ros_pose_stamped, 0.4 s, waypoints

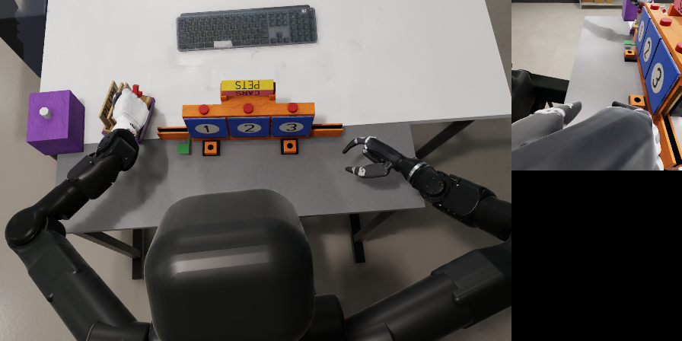R 389 -238 167, -7 89 -45, 100 8 0, 35, tips -22 88 168, -23 142 175, -27 102 120, -46 104 116, -64 103 111. L 549 310 110, 35 54 -77, 85 -53 2, 27, tips -6 92 164, -5 140 175, 7 100 122, 26 105 118, 44 108 116. Camera 55 -34 1146, 31 1 -95, -2 -100 -2
right_pose: {position: {x: 0.3894, y: -0.2376, z: 0.1673}, orientation: {x: -0.577, y: -0.627, z: -0.356, w: 0.383}}
right_gripper: {position: 0.0346}
right_thumb: {thumb_x: -0.0219, thumb_y: 0.0882, thumb_z: 0.1678}
right_index: {index_x: -0.0232, index_y: 0.1415, index_z: 0.1752}
right_middle: {middle_x: -0.0269, middle_y: 0.1017, middle_z: 0.1202}
right_ring: {ring_x: -0.0456, ring_y: 0.1039, ring_z: 0.1159}
right_little: {little_x: -0.0639, little_y: 0.1026, little_z: 0.1112}
left_pose: {position: {x: 0.5486, y: 0.3103, z: 0.1100}, orientation: {x: -0.820, y: -0.460, z: -0.303, w: 0.158}}
left_gripper: {position: 0.0270}
left_thumb: {thumb_x: -0.0056, thumb_y: 0.0918, thumb_z: 0.1644}
left_index: {index_x: -0.0048, index_y: 0.1397, index_z: 0.1750}
left_middle: {middle_x: 0.0066, middle_y: 0.0995, middle_z: 0.1219}
left_ring: {ring_x: 0.0257, ring_y: 0.1052, ring_z: 0.1179}
left_little: {little_x: 0.0443, little_y: 0.1083, little_z: 0.1155}

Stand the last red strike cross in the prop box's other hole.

right_pose: {position: {x: 0.3901, y: -0.2366, z: 0.1692}, orientation: {x: -0.579, y: -0.626, z: -0.354, w: 0.383}}
right_gripper: {position: 0.0392}
right_thumb: {thumb_x: -0.0219, thumb_y: 0.0890, thumb_z: 0.1675}
right_ring: {ring_x: -0.0455, ring_y: 0.1039, ring_z: 0.1158}
right_little: {little_x: -0.0639, little_y: 0.1026, little_z: 0.1111}
left_pose: {position: {x: 0.5485, y: 0.3102, z: 0.1001}, orientation: {x: -0.809, y: -0.478, z: -0.299, w: 0.165}}
left_gripper: {position: 0.0005}
left_thumb: {thumb_x: -0.0056, thumb_y: 0.0917, thumb_z: 0.1644}
left_index: {index_x: -0.0048, index_y: 0.1399, index_z: 0.1751}
left_middle: {middle_x: 0.0066, middle_y: 0.0996, middle_z: 0.1218}
